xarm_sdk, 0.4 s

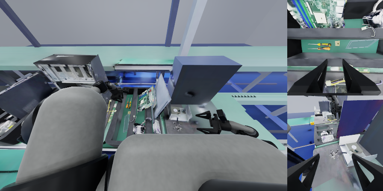R 291 -266 137, 32 88 -34, 94 -34 0, 89. L 517 258 82, 2 -31 -95, -100 0 -2, 43. Base. Camera 63 62 603, 70 1 -72, 1 -100 -1
right.set_servo_cartesian([290.6, -266.2, 137.0, 179.2, -69.9, 70.9])
right.set_gripper_position(845)
left.set_servo_cartesian([517.0, 258.0, 82.2, -178.9, -17.9, -90.5])
left.set_gripper_position(403)
base.move(0.0, 0.0, 0.0)

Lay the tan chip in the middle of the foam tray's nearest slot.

right.set_servo_cartesian([290.7, -266.2, 136.9, 179.2, -69.9, 70.9])
left.set_servo_cartesian([513.4, 256.3, 79.3, -179.7, -18.0, -90.5])
left.set_gripper_position(398)
